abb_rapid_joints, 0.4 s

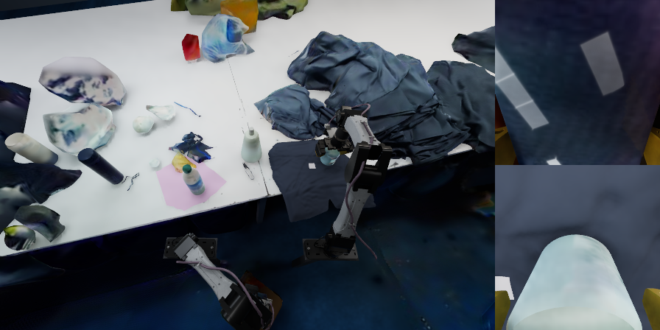R joints -8 125 105 -71 0 -15, 414 -337 70, -1 1 -100, 12 -99 -1, 94. L joints -130 166 70 4 0 -30, -195 47 -308, 2 2 -100, -98 18 -1, 82. Camera -122 35 905, 49 2 -87, 1 -100 -2
T_ROB_R: MoveAbsJ [-7.8,124.7,105.2,-71.5,0.2,-14.5], vmax, fine, tool0;
T_ROB_R: g_MoveTo 94.0;
T_ROB_L: MoveAbsJ [-129.9,165.9,70.2,3.8,0.4,-30.0], vmax, fine, tool0;
T_ROB_L: g_MoveTo 82.0;

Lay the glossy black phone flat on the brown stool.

T_ROB_R: MoveAbsJ [-7.8,124.7,105.2,-71.5,0.2,-14.3], vmax, fine, tool0;
T_ROB_R: g_MoveTo 54.4;
T_ROB_L: MoveAbsJ [-129.9,165.9,70.2,3.9,0.5,-30.3], vmax, fine, tool0;
T_ROB_L: g_MoveTo 94.0;
